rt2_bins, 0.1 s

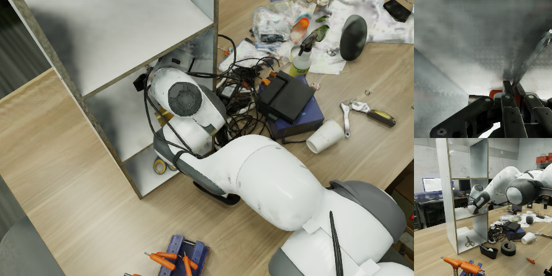R 935 -17 329, 75 -17 -64, 16 98 -7, 8. Camera 361 236 1115, 35 -28 -89, -63 -78 -1

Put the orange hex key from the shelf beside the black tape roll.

0 128 128 128 128 128 128 228
